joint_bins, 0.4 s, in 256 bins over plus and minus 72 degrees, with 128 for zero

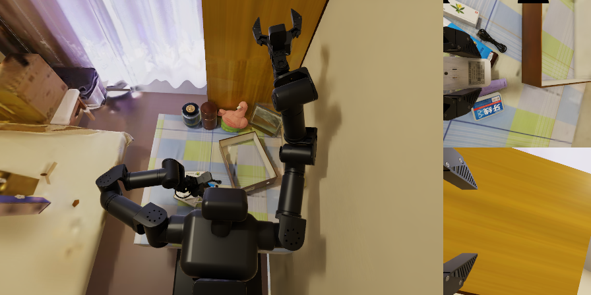R joints -104 -12 25 -73 -27 67 -8, 708 -151 893, 99 10 13, 6 -96 27, 108. L joints -67 63 -85 -140 82 61 15, 265 73 114, 14 -41 -90, -94 -34 1, 56. Camera -119 11 1429, 45 0 -89, 5 -100 2

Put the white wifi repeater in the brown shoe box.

128 128 128 128 128 128 128 255 127 125 134 130 160 128 157 37
